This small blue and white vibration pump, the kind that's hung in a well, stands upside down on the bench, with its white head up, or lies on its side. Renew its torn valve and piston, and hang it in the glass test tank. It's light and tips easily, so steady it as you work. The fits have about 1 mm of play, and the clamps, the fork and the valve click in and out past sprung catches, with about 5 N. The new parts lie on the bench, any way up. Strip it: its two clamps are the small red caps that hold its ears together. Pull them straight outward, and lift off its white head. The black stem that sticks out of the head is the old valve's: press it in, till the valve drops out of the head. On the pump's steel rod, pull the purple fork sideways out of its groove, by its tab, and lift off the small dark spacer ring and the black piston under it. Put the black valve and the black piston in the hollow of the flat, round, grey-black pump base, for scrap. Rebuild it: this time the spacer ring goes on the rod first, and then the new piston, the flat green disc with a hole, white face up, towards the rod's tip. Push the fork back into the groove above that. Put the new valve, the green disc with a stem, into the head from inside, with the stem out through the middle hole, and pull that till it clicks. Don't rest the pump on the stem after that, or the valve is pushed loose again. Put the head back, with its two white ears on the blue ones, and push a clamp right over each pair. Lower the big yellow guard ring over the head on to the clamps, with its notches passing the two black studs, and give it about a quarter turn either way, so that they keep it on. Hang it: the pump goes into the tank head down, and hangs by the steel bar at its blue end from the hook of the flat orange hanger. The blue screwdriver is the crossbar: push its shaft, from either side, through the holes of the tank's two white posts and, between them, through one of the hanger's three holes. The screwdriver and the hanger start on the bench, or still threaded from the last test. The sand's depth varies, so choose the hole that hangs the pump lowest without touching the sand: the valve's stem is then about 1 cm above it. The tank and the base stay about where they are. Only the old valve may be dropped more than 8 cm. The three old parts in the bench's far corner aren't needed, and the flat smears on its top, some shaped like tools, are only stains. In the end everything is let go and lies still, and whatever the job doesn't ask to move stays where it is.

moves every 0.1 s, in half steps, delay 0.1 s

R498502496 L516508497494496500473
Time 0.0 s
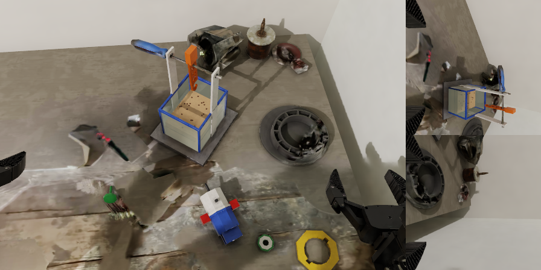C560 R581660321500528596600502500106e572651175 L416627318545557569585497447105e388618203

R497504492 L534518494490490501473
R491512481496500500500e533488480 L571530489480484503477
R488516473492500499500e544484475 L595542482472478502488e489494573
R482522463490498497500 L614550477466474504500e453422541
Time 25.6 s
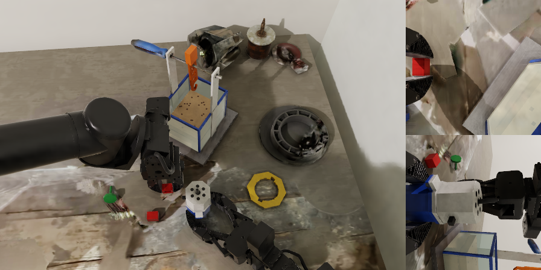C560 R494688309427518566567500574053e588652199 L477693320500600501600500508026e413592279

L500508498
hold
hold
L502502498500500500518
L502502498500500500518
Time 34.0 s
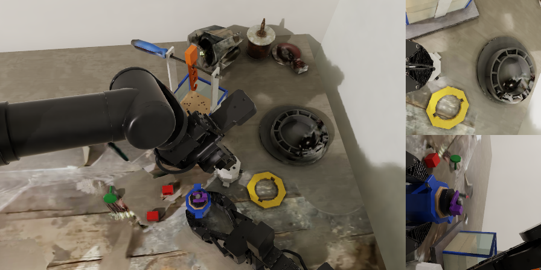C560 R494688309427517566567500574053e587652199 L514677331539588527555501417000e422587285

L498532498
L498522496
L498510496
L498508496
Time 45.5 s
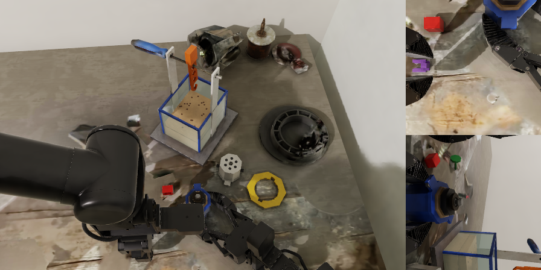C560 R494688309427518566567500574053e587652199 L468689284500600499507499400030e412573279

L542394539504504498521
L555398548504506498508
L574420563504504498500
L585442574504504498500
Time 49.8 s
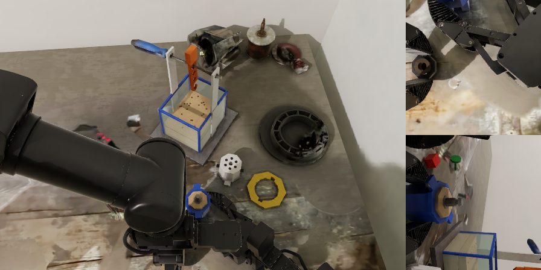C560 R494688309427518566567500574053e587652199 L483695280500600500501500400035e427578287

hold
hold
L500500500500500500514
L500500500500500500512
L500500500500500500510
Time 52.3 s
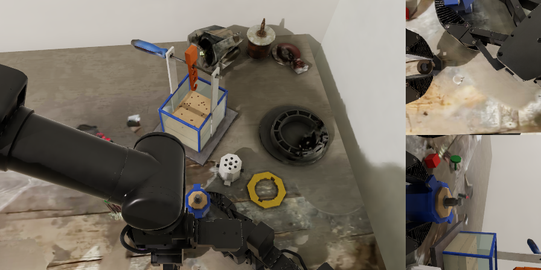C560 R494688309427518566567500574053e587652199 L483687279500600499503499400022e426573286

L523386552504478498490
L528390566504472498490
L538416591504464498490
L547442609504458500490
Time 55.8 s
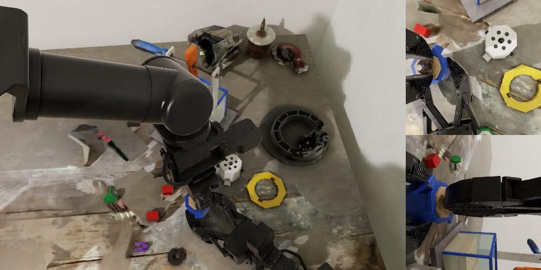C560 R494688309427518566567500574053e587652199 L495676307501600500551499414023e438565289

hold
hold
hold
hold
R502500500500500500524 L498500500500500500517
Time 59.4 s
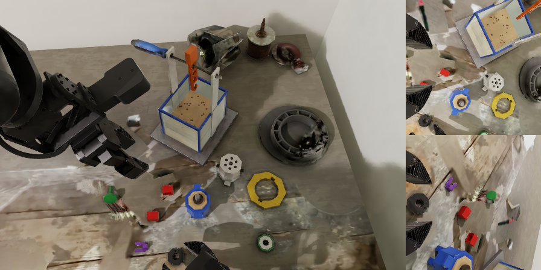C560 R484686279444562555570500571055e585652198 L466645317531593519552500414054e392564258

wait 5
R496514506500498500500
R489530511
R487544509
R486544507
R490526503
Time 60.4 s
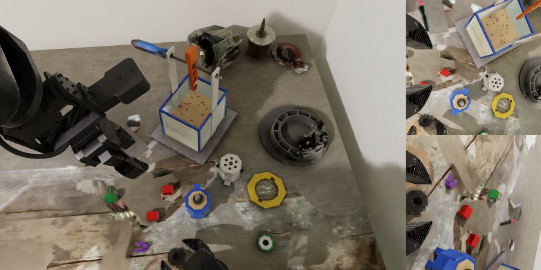C560 R483691282444561555570500571055e585652199 L466645317531593519552500414054e392564258

R494510500
R496500500
R496502498
R496502498
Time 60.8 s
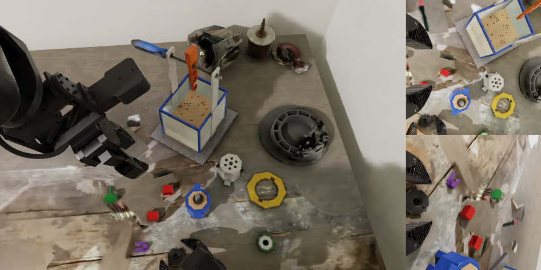C560 R482693282444562555570500571055e585652200 L466645317531593519552500414054e392564258

R498502498
R498502498
R496502498
R496502498
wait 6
R500500498500498500500
R500500498500496500500
R502500500500496500460
R502500502500498500460
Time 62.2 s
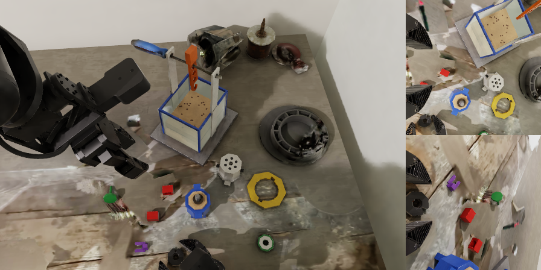C560 R481693282443562554569500573050e585652201 L466645317531593519552500414054e392564258

R502500500500500500460
R502502498500500500466
R502500498500500500466
R502502498500500500466
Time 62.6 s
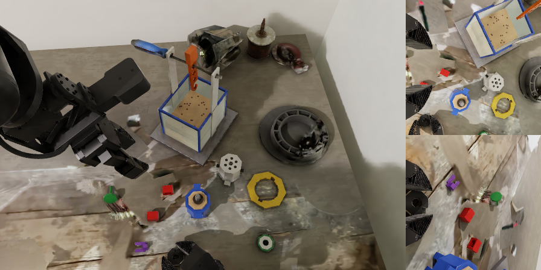C560 R481693282442561554568500573035e585652201 L466645317531593519552500414054e392564259

R500482498 L508504499
R500464498 L516508497
R521434509495506508490 L534520494
R545420517489512513490 L547528493
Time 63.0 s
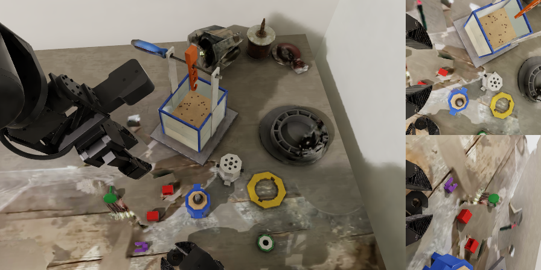C560 R482688281442562553568502573035e585652201 L469645317531593520552501415054e393564260

R582434529482520523490 L557538490
R608452537478524531490 L563542488
R627474550482524525490 L567544486
R622478558488522523490 L567544486
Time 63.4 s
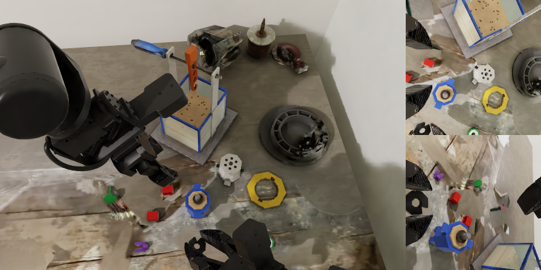C560 R497676286437558551573524563035e587651194 L481652316531593520552501414054e400564268

R614486572501518518490 L567544486
R609498581511516513490 L565544484
R595506586520512505490 L565544482
R584510592526512500490 L565544482
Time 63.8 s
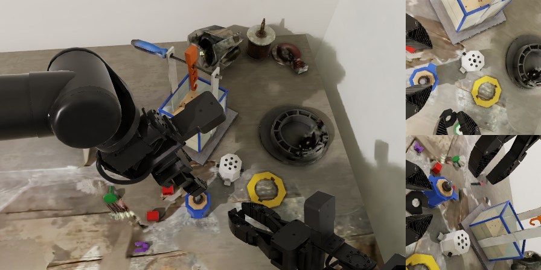C560 R518672301435547560576532556035e594648191 L496660314531593520552501414054e410565276

R574508595526510496490 L565544480
R570510599527508492490 L565542480
R567506603521510487490 L566542476
R565506603515512485490 L566542476
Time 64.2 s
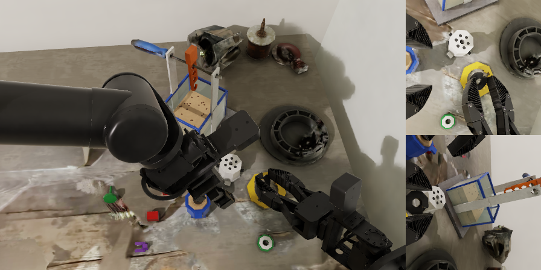C560 R534673322442536573581518556035e598647195 L509668310531593519552501414054e421569284

R563498606507514484490 L564542472
R563502604497518484490 L564540470
R565498609487522481490 L563540464
R565500607479524479490 L561540460
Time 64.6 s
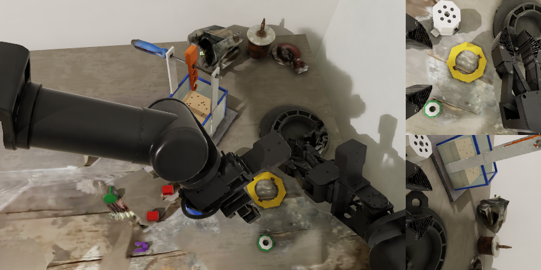C560 R547676343456542579589507546035e596647211 L523676305531593519552501414054e433574289

R559496602479524481490 L551540451
R554500594477522482490 L546538445
R532518560485514489490 L532532440
R514526533494508496490 L520526437
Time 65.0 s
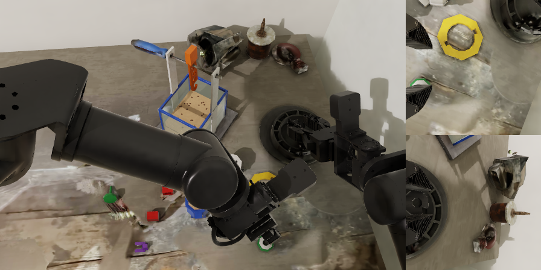C560 R559678361475559576595501531035e592642232 L533683296531593520552501415054e442580291

R506546506494504498490 L509518454
R502540500 L502512468
R502522500 L499508486
R500512496 L499506492
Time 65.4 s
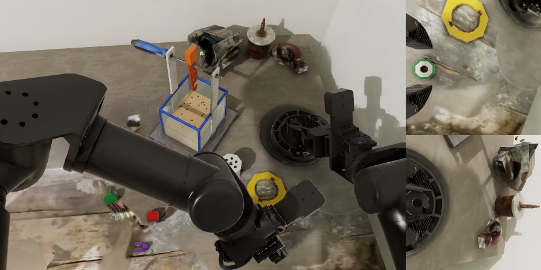C560 R560684364478562576596500528035e590641236 L535685289531593519552500414054e445584291

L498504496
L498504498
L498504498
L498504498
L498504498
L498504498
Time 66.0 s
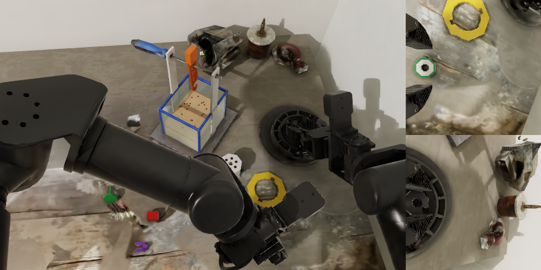C560 R560685364478562575596500528035e589641235 L535686288531593519552500414054e445584291

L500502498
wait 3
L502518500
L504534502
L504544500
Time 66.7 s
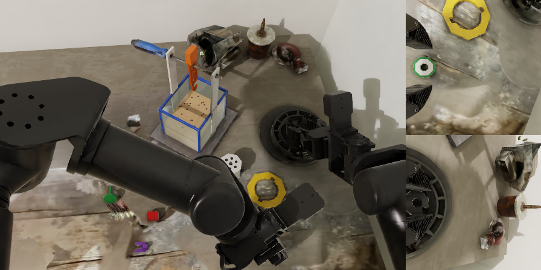C560 R560685364478562575596500528035e589641235 L535688288531593519552500414054e446586291

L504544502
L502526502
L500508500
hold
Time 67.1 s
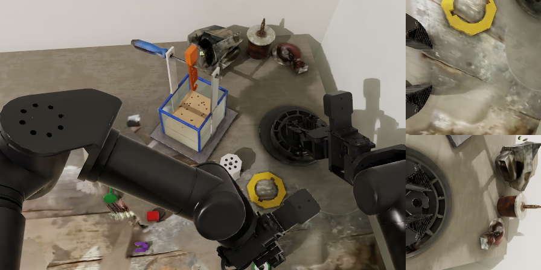C560 R560685364478562575596500528035e589641235 L536695288531593519552500415054e448590291

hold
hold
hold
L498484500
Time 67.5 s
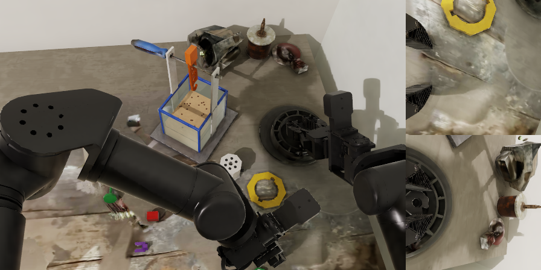C560 R560685364478562575596500528035e589641235 L536695288531593519552500415054e447589291

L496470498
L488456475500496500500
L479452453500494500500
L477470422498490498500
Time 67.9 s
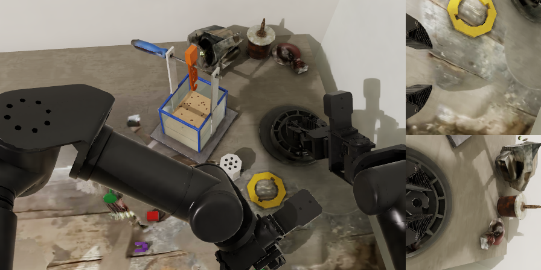C560 R560685364478562575596500528035e589641235 L534689285530593520554501416054e445588291

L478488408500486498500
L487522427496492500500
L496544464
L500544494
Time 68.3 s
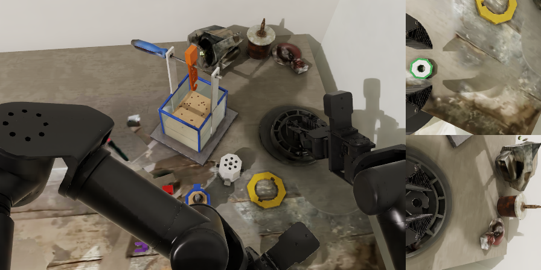C560 R560685364478562575596500528035e589641235 L531689271529593522559500419054e442593290

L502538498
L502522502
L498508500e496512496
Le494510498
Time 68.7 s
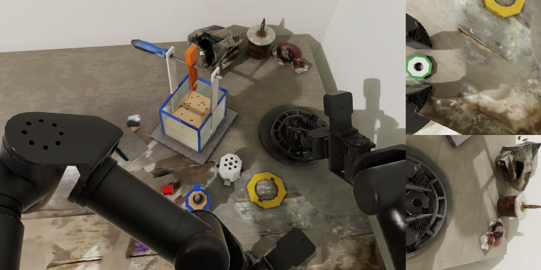C560 R560685364478562575596500528035e589641235 L531695271529593521559500420054e444597289

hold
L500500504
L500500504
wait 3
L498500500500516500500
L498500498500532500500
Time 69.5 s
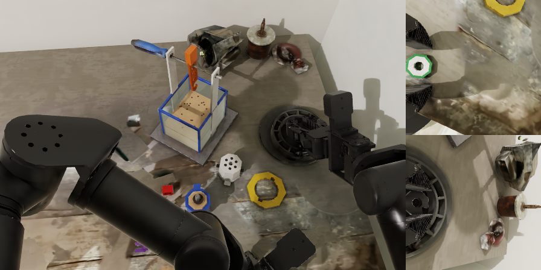C560 R560685364478562575596500528035e589641235 L532695270530593520557499418054e443598289

R500500500500500500514 L496498506502518500460
R500500500500500500510 L498498506502504500460
R500500500500500500508 L498502500500500500460
L498502500500500500466
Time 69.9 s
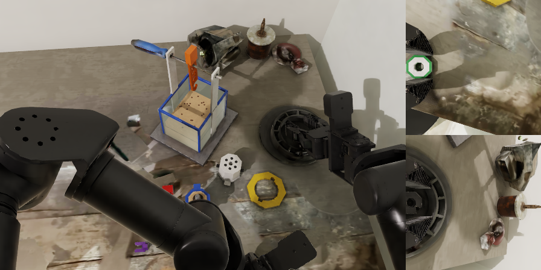C560 R560685364478562575596500528042e589641235 L532695270532593517548500412035e443595290

L498500500500500500466
L498500500500500500466
hold
R501482492 L498482500
R503466484 L498462500
R498448464506498500532 L487426517502492500490
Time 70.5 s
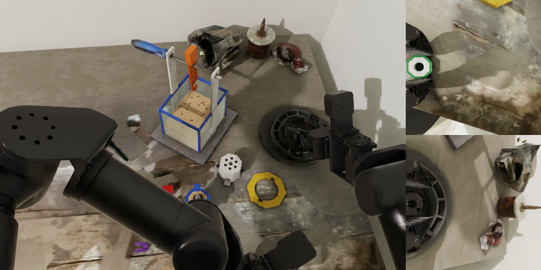C560 R560683363478562575596500528043e590642234 L531692270532593517548500412035e442593290

R490442443508496501532 L474400532502484500490
R461476421514492501524 L458402555502478498490
R438504412520488501509 L445414571502474498490
R423532397516484501500 L430436584500472500490
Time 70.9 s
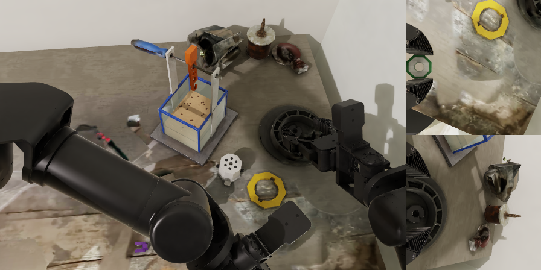C560 R555673351474554580595498532074e594645222 L523675278529593521559500419035e432583288

R421528399518482503500 L428448587502474498490
R419528398516478505500 L422464593502472500490
R419532396514474507500 L420474593500470500490
R421528399513470509500 L424486587500466500490
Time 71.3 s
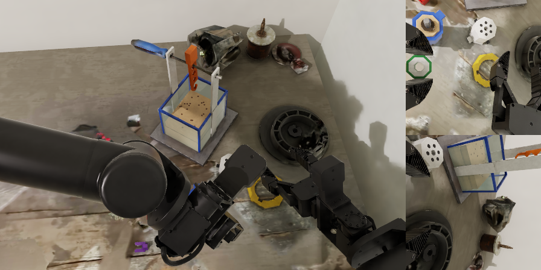C560 R539677332461541582589495545075e597648202 L508666296524593527574500433035e416576282

R421532399511468509500 L429496579500464500490
R422532403509470511500 L459518545500480500490
R420532403507470513500 L485534517500492500490
R411532416507472514500 L496526498
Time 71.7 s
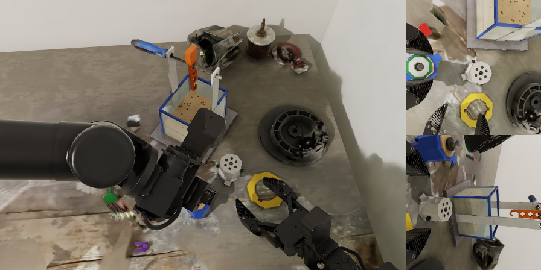C560 R523680312440529575577496564075e600646190 L497667309519593531585500448035e408576277

R405534428507474516500 L498510496
R410528466503482512500
R422524499501490508500
R436508528504496506500
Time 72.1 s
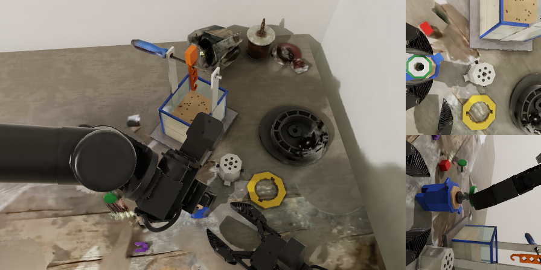C560 R505686301427519565566499575075e594648189 L496669309519593531586500448035e408577277

R447514537
R459510537
R466508530
R481506517
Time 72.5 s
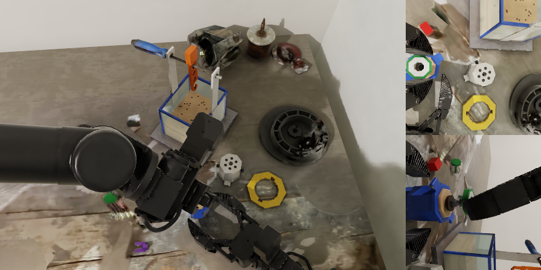C560 R495687308426517565566500576075e586652196 L496669309519593531586500448035e408577277

R492502505
R498504502
hold
hold
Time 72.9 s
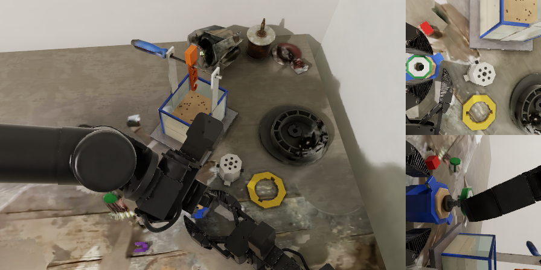C560 R494688309425517565565500576075e585652198 L496669309519593531586500448035e408577277

hold
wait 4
R502500500
R502498500500502500500
R502498500500502500460
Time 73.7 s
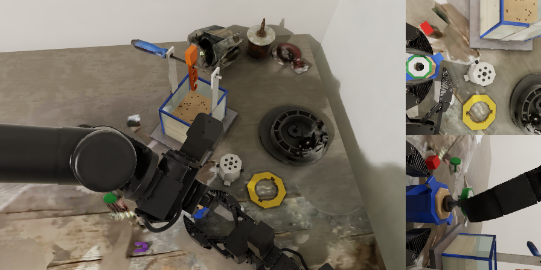C560 R493688309426517565566500575075e585652198 L496669309519593531586500448035e408577277

R500498498500500500460
R502500500500500500460
R502500500500500500460
R500500498500500500460
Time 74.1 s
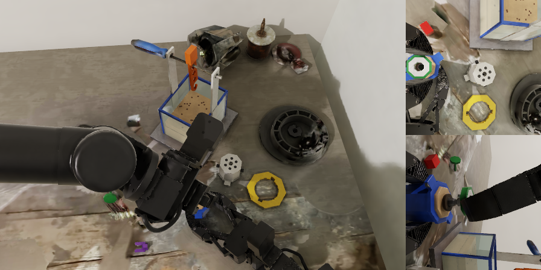C560 R493688309426517565566500575053e584652198 L496669309519593531586500448035e408577277

R500500498500500500460
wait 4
L500504502
L502508502
L500510502
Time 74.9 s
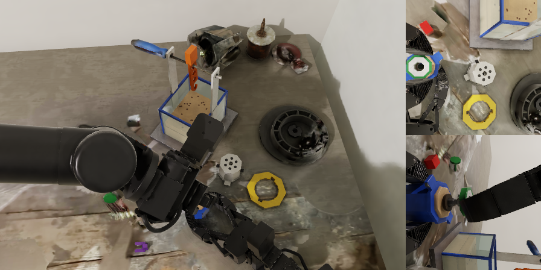C560 R493688309426517565566500575053e584652197 L497669309519593531585500448035e408577278

L500508502
L498508502
L498508502
L498510502
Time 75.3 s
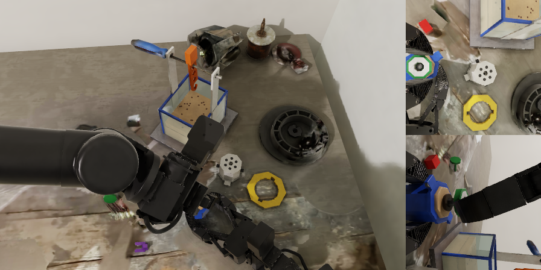C560 R493688309426517565566500575053e585652197 L497671309519593531585500448035e409578278

L500510502
L500510502
L500510502
L500510502
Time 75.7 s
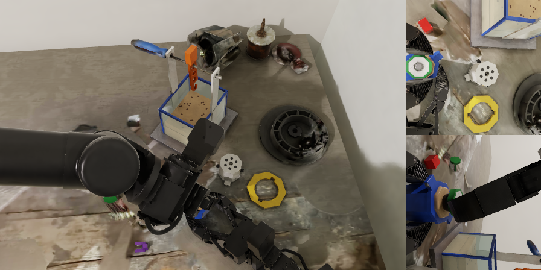C560 R493688309426517565566500575053e585652197 L497673309519593531585500448035e409579278

L498510502
L498506502
hold
hold
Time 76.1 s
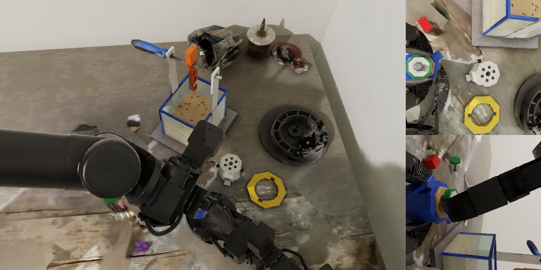C560 R494688309426517565566500575053e585652197 L497674309519593531585500448035e409580278

hold
L500500502500500500516
L500500502500500500516
L500500500500500500514
L500500498500500500506
hold
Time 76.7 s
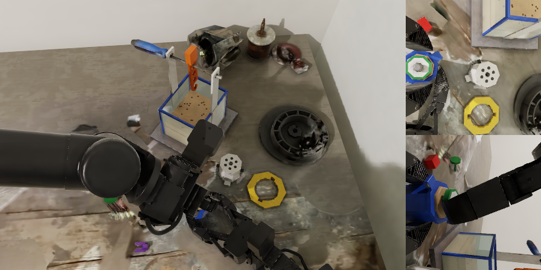C560 R494688309426517565566500575053e585652197 L497675309519593531586500448048e409580278

hold
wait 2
L500478500
L500456500
L486448493498520506481
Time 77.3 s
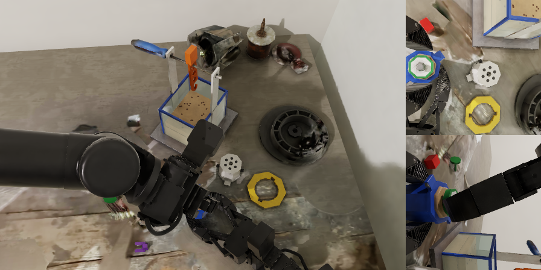C560 R494688309426517565566500575053e585652197 L496672308519594530586500448049e409578278

L473452480493540514481
L450476469493550518486
L435498456491556517495
R500502500 L422524443489558521500
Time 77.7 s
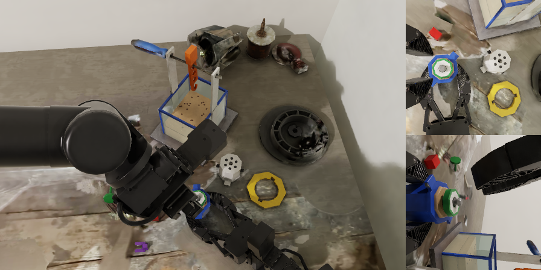C560 R494688309426517565566500575053e585652197 L489667301517597519565503424032e408572277

Re511498509 L420538441489560521500
Re511496509 L426564439487560521500
L434582444487558521500
L457586455489544515500
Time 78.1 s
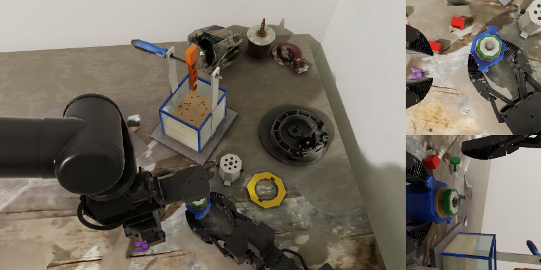C560 R494688309426517565566500575053e586652198 L473677290507600506525504403032e406573276

L476584468491528511500
L489566481494514506500
L495552490
L496528498
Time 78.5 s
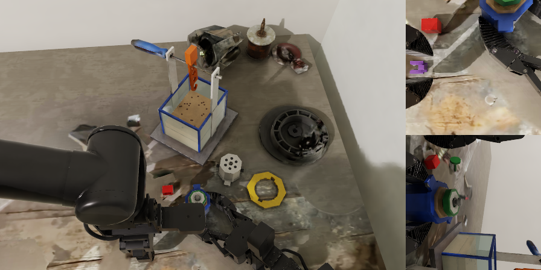C560 R493688309426517565566500575053e586652198 L468692285501600500507500400032e409580278

L498508496
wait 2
L500500502
L498500502
L498500502500500500469
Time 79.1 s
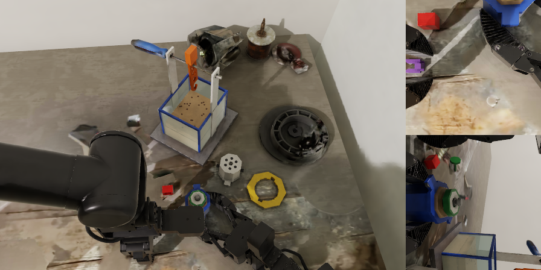C560 R493688309426517565566500575053e586652199 L468695285501600500507500400032e410581278

L498500502500500500469
L500498502500500500479
L500498502502500500495
L498500500500498500494
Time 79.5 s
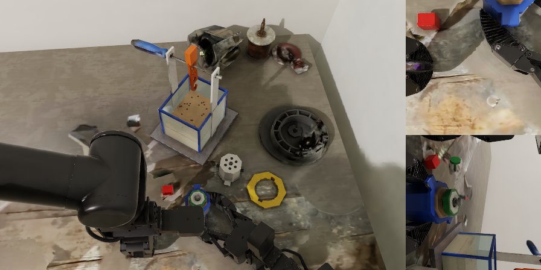C560 R493688309426517565566500575053e586652199 L468695285501600500506500400007e410581278

L498500498500498500494
L500500500500500500494
L500480500
L500458500
